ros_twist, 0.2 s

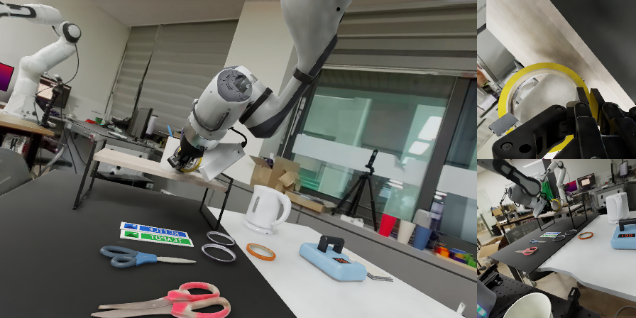R 731 212 196, 83 -8 -56, -35 71 -62, 11. Camera 50 397 264, 88 -47 0, -44 -84 30

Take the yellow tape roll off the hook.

twist: {linear: {x: 0.001, y: 0.002, z: 0.059}, angular: {x: 0.00, y: 0.00, z: 0.00}}
gripper: {position: 0.000}
